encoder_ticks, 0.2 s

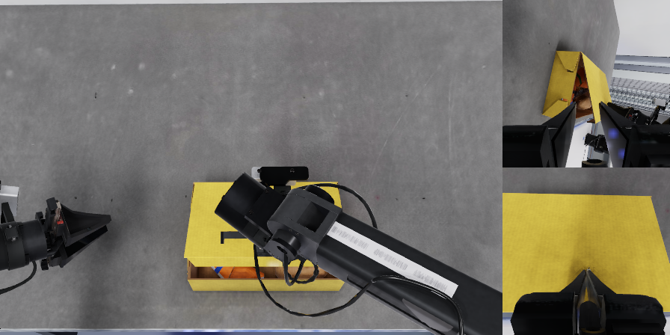R joints 56 95 83 -67 16 52, 228 -49 145, 34 0 -94, 2 -100 1, 0. L joints 22 64 44 -57 64 -14, 231 222 171, 42 -80 -44, 19 -39 90, 27. Camera -15 -15 848, 46 2 -89, 2 -100 -1
2686,3129,2989,1290,2231,2645,0,2294,2771,2554,1405,2773,1889,27

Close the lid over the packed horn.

2689,3128,2968,1290,2204,2653,0,2294,2771,2554,1405,2773,1889,28
